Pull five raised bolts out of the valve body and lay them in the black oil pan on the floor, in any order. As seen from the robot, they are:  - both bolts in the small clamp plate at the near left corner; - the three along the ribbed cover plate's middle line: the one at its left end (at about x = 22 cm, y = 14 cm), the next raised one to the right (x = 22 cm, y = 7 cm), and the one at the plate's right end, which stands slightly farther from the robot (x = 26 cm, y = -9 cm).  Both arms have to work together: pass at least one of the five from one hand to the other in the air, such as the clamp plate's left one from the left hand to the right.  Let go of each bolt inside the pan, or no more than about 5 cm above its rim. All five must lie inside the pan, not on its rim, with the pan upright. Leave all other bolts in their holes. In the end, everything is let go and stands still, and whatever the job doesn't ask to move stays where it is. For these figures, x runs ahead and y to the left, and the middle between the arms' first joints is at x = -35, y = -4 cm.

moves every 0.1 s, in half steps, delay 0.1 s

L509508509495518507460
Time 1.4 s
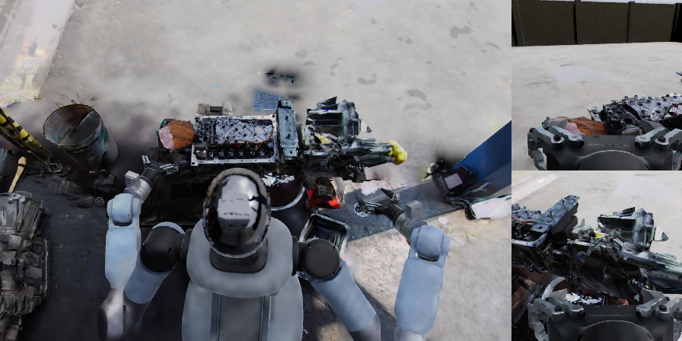C563 R606761365472557578595503532103e595728225 L417761411530525592595501469104e395769257

L520518518487534513460
L512522527485538517460e365418568
L512520527485540517460e368400574
L512530523483540518461
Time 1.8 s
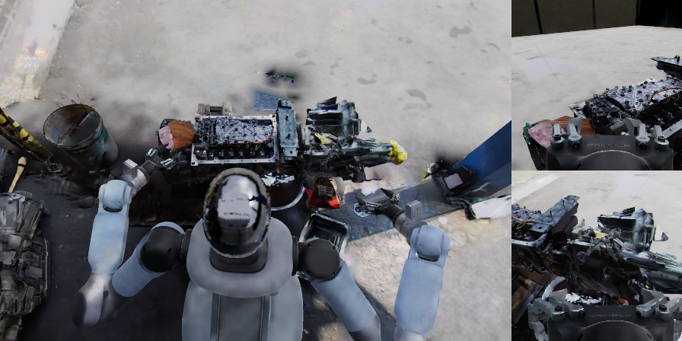C563 R606761365472557578595503532103e595728225 L424764415551537578582507443051e377758268

L512528523485540517473
L512524525485540517488e416388600
L510522525485538517500e425368609
L510528521483538518500
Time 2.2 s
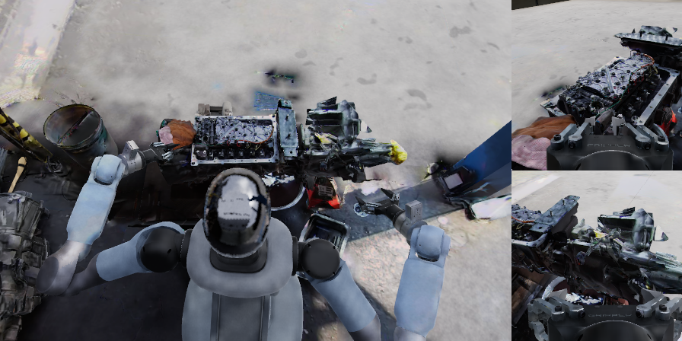C563 R606761365472557578595503532103e595728225 L429768419566551555560508421025e360733289

L510530519483540518500
L506532518486540519500
L501538514484538522500
L500546504484536520500
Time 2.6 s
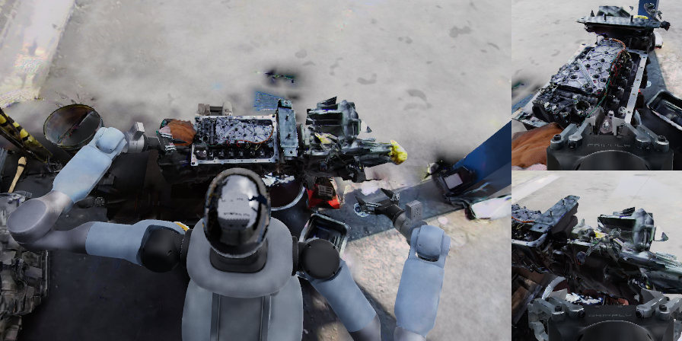C563 R606761365472557578595503532103e595728225 L434772422572563529533505406025e357699314

L504544504485532517500
L498526504491516511500
L497508506498504504500
L496504500
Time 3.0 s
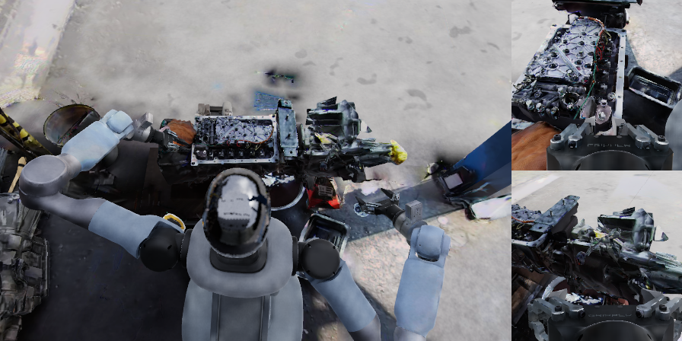C563 R606761365472557578595503532103e595728225 L435777422570570514519501402025e364684331

hold
hold
L508512503
L516524505
L524532504
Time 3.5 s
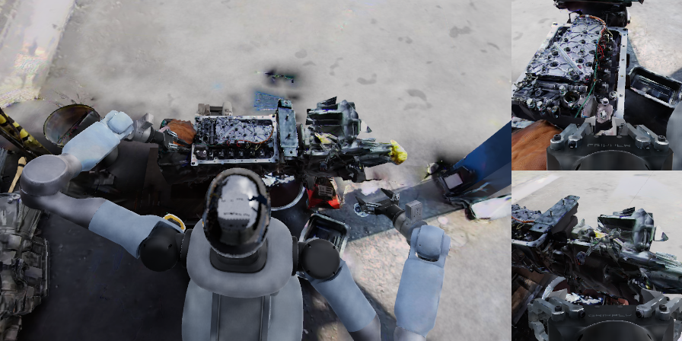C563 R606761365472557578595503532103e595728225 L436780423570570515519501402025e364684333

L530536503
L528534502
L526528500
L518518500
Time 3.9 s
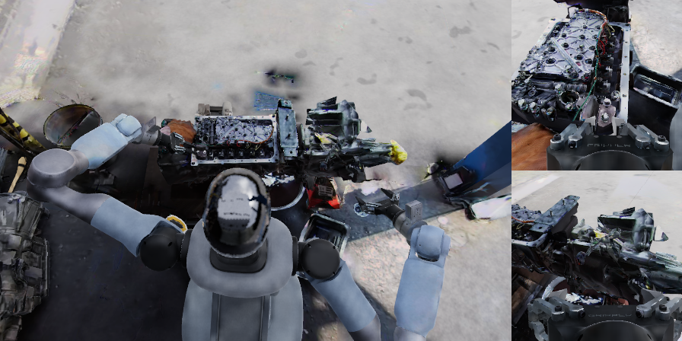C563 R606761365472557578595503532103e595728225 L441786424570570515519501402025e366684338

L514512499
L508506499498500498476
L506502499498502498476
L502500502500502500485
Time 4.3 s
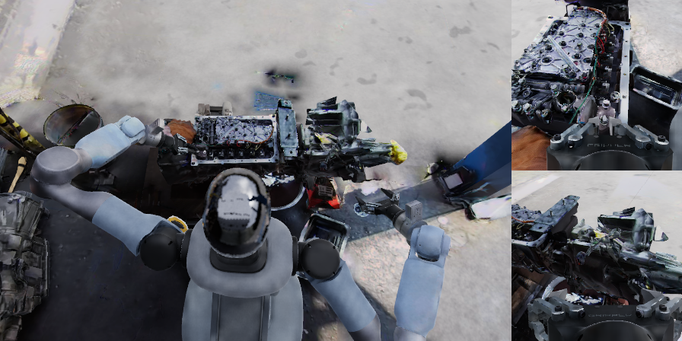C563 R606761365472557578595503532103e595728225 L443788424571569513518500402011e367685340

L500500502500500502490
L500500502500500500490
L500500502500500500490
L500492502
L500484502
L500470502
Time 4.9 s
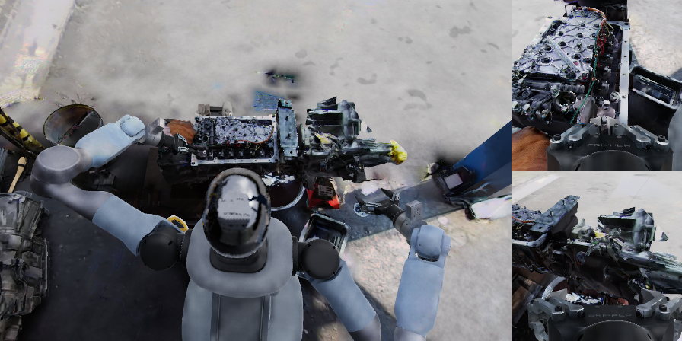C563 R606761365472557578595503532103e595728225 L443787424571570513518500402011e367684340

L500462502
L500456502
L502452500
L502470500
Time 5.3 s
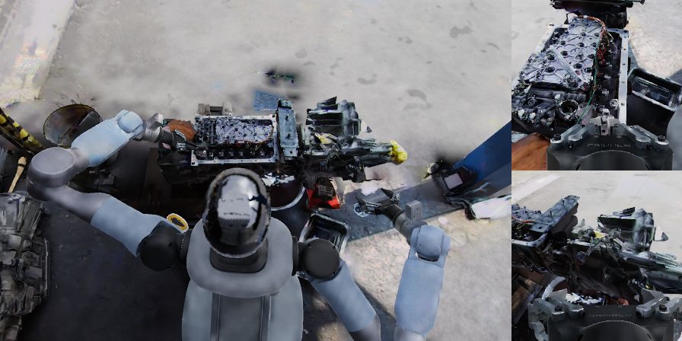C563 R606761365472557578595503532103e595728225 L443780424570570513518500402011e367683337

L502488500
hold
hold
R480508502504496502460 L509490485
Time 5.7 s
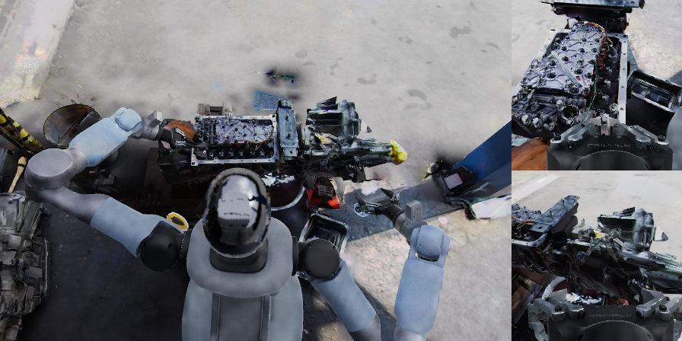C563 R606761365472557578595503532103e595728224 L443777424571570513518500402011e366682335

R460518502508494505460 L515480471
R438528501511490507460e482486483 L532476457
R424534505513488509460e483486485 L546476450
R402548501515484511462 L571486442
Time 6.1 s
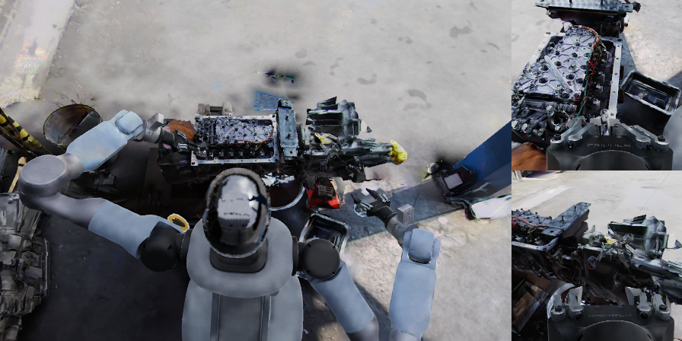C563 R595765366465549580592503539050e592729223 L448774417570570514519500402011e364682330

R388552504519482512475 L589498442
R374552507522480516490 L607510436
R370554507524478518500 L615514436
R370556505524478518500 L619524435
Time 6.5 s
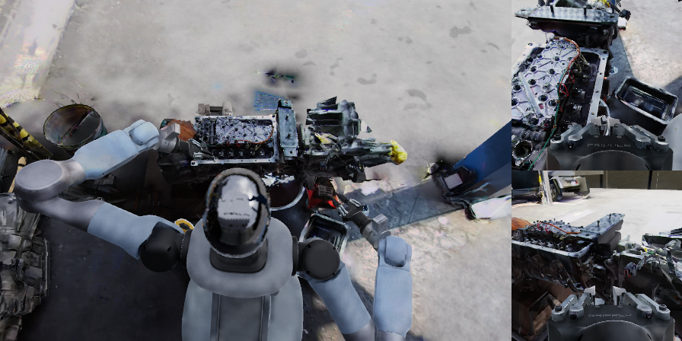C563 R570776367449532580585504553025e589734223 L467775407570569515520501402011e365681331

R372558505523480516500 L619530441
R376552509521480514500 L612534450
R381548513519482514500 L606536454
R392540524515486513500 L597534461
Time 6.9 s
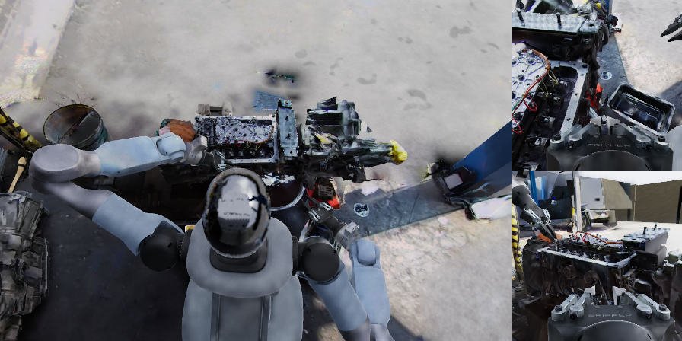C563 R545787369435514575576502565025e588746228 L490781399570570515520501402011e372679344

R402532531511490511500 L589530464
R417518535508494505500 L576526471e544516562
R425514539504496504500 L570522474e541518557
R439506538 L558520477
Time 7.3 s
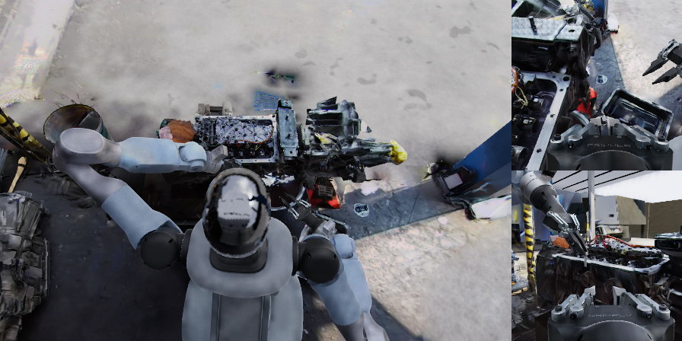C563 R527793375431507572572501569025e587759236 L506786394570570514519501402011e382680357

R449502535 L550518479
R462500527 L541512484
R468498523 L533510487
R483498514 L518504494
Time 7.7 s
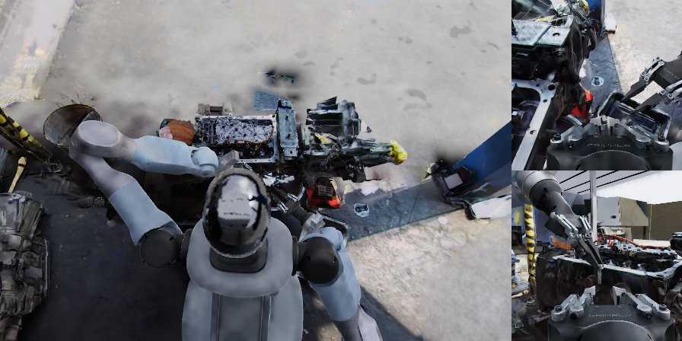C563 R519794381431506572572502569025e585766240 L514789391570570514519500402011e388682364

R494498505 L508502497
hold
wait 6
R489502513
R478504524502500500500
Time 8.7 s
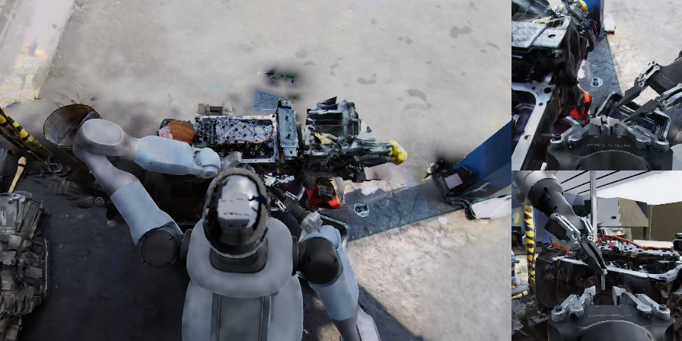C563 R517794383431506572572502569025e583769243 L515789390571570513518500402011e389682365

R472502529
R472504529
R478500522
R485500513
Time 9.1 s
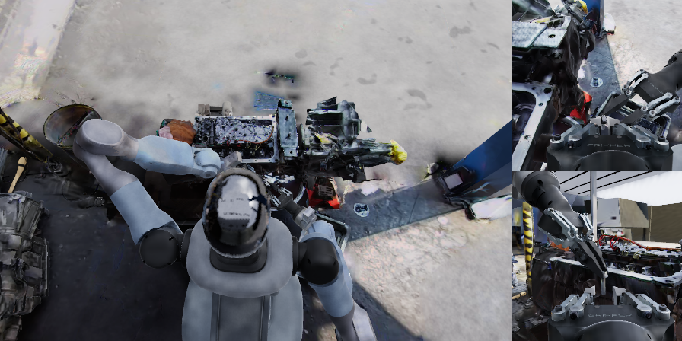C563 R512794388431505572572501569025e582773247 L515789390571570513518500402011e389682365

R493500507500498502475
R498500502500500502475
R500500500500500500486
hold
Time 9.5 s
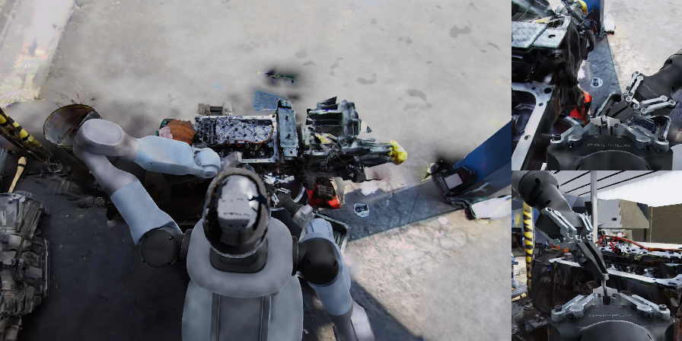C563 R511794389431505572572501569005e581775248 L515789390571570513518500402011e389682365

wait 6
L500500500500500500514
L500500500500500500514
L500500500500500500511
hold
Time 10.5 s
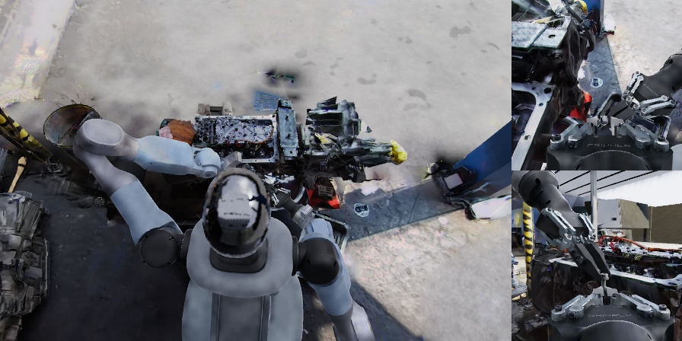C563 R511794389431505572572501570005e581774248 L515789390571570513518500402023e389682365

hold
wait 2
R513512487 L486484497
R526524476 L469470495
R543546464496502496497 L449456494
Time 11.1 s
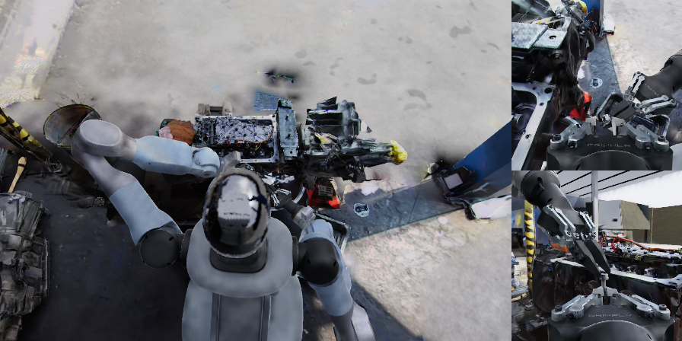C563 R513796386430504571572501570005e582772246 L512786390571569513518500402023e385681361

R551556459495502494497 L437452493
R560576457491502489497 L416452501
R568592456485502485497 L398458507
R572606455480502478497 L381466519
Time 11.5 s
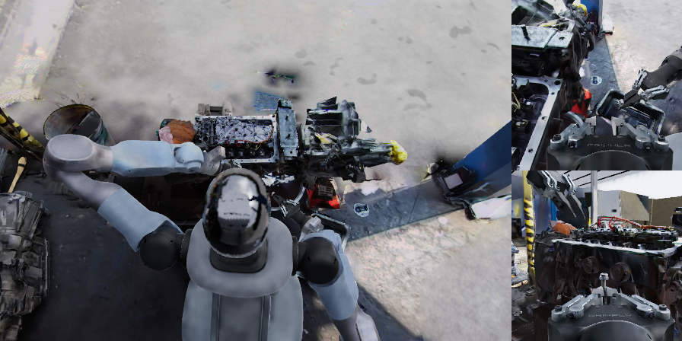C563 R523807379431512572572500569005e584767241 L499778389571570512517500402023e374680346

R575614459478504474497 L371470521
R577616461477504472497 L366472528e428578368
R577616461477504472497 L366470530e443598377
R577614461477504472497 L368470532
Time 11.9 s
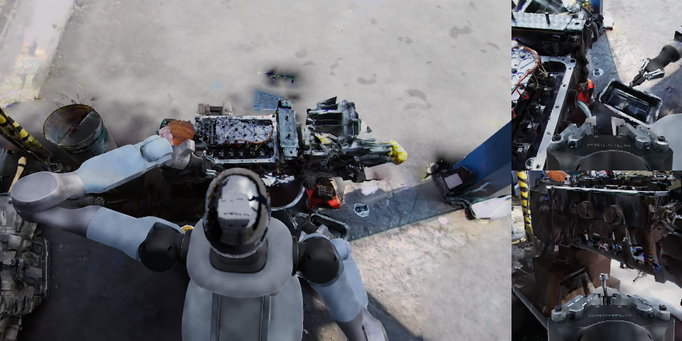C563 R539833369438538568573496568005e589761239 L469773392570570511516499401023e358694319

R577614459477504470497 L368468532
R577614459475506470497 L374470531
R575614459475506470497 L380470531504494498500
R573614459477504470497 L390472528
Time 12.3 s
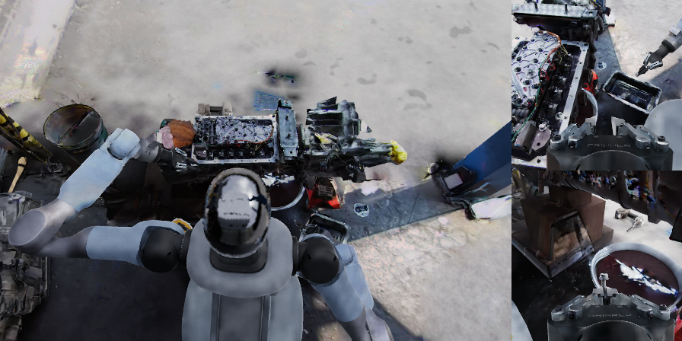C563 R553854361449559562573492567005e591760240 L446768395570570512517500401023e354712304

R573612463477502472497 L400472527
R573612463475504472497 L412478524
R575612463477504470497 L417482519
R571612462477504470497 L431486514
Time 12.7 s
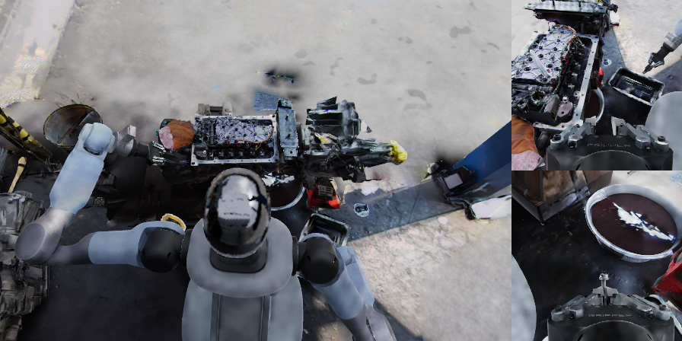C563 R571880351468581550572487568005e593764245 L425764399571570513518500402023e354720300

R573614461477504472497 L441488513e498484502
R565616466477504472497 L455490510e498480502
R563622466475504470497 L462494507
R540622476478504474497 L478498504
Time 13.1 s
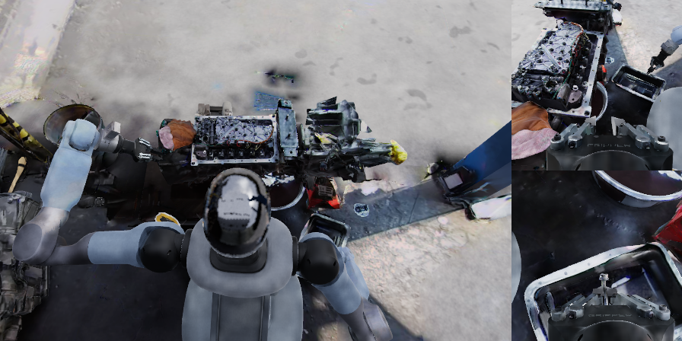C563 R585904343488593535570483569005e590772253 L415761401571569514519501402023e354718300

R529620485480504476497 L492500503
R511614493482504478497
R504606500484504479497
R498594500487502485497
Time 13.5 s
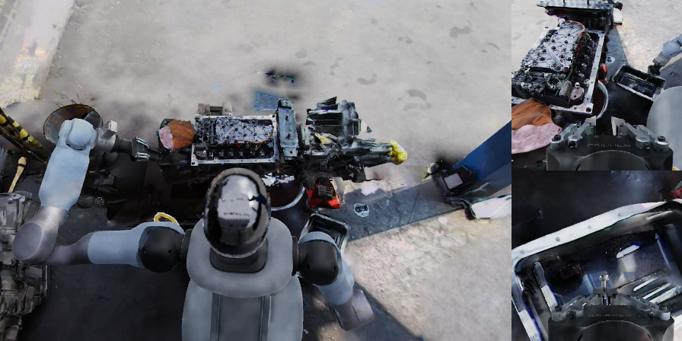C563 R589927341505597522569480570005e583783267 L414761401571569514519501402023e354718300

R500582500489502487497
R504568498493502491497
R498560498496502496497
R504546496
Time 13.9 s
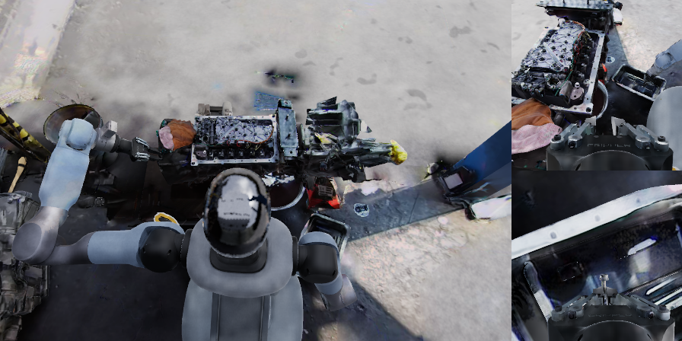C563 R589941341511598518568479570005e575790280 L414761401571569514519501402023e354718300

R504536498 Le498488502
R500518498498500498520 Le498488502
R496506500498500498520
R496500504500500500516
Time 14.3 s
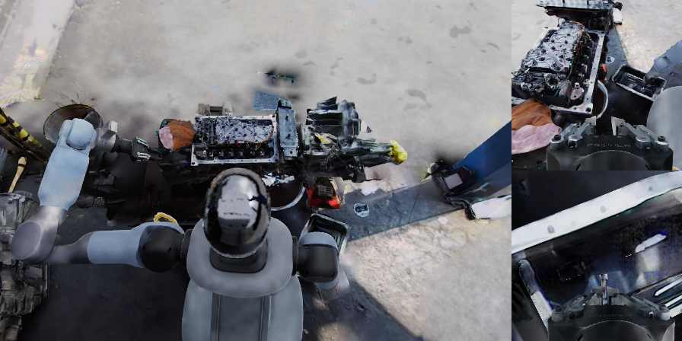C563 R590945340512598516568480570013e572792286 L414761401571569514519501402023e354717300

R495500507500500500505
R496500504
R494500505
R494500505
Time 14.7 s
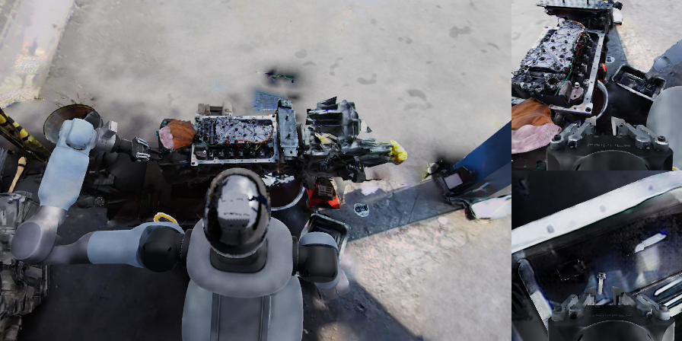C563 R590945340513598516568480570024e572792287 L414761401571569514519501402023e354717300

R494502505
R494502505
R494500505
R494500505
R494500505
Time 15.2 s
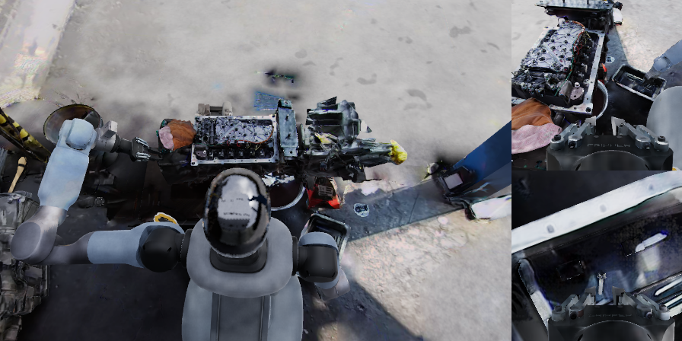C563 R590945340513598516568480570024e572792287 L414761401571569514519501402023e354717300

R494500505
R494500505
R494500505
R494500505
R494500505
R496500504
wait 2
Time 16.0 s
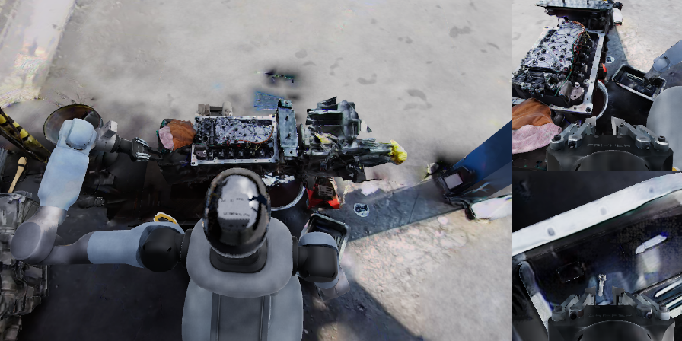C563 R589945341513598516568480571024e572792286 L414761401571569514519501402023e354717300

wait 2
R498478500503498506500
R498458500505496510500
R504432502507494511500
R494416505507492515500
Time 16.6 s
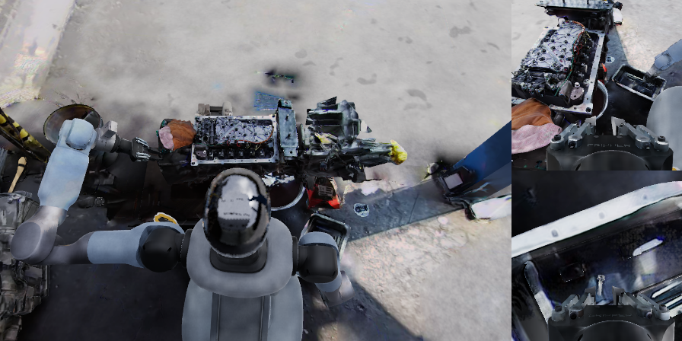C563 R589938340506598518567482572024e578788278 L414761401571569514519501402023e354717300

R481394516510488521500
R474380520512486525500
R462372529513484529500
R449370533513484531500
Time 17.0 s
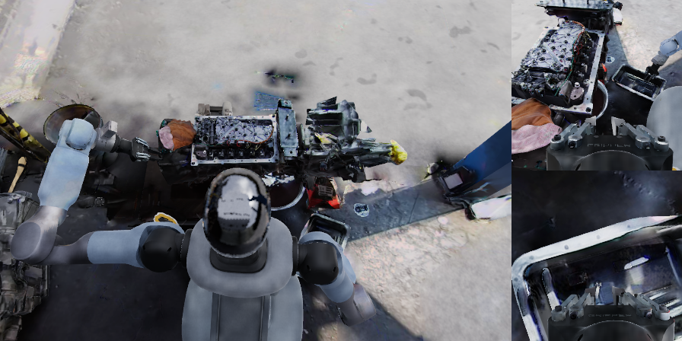C563 R584919343490597524564488576024e588780266 L414761401571569514519501402023e354717300

R439374539515484529500
R431380540515484529500
R421386543513484529500
R422390547512484527500
